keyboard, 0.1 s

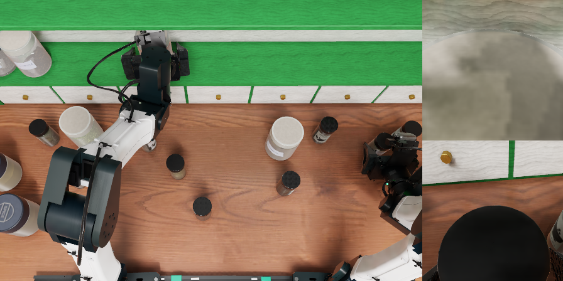R 433 857 311, -2 45 89, 100 0 2, 71. L -135 720 513, -11 34 93, 99 1 12, 102. Camera 906, 0 93 36, 100 0 0

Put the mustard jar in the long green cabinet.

L> d1 s6
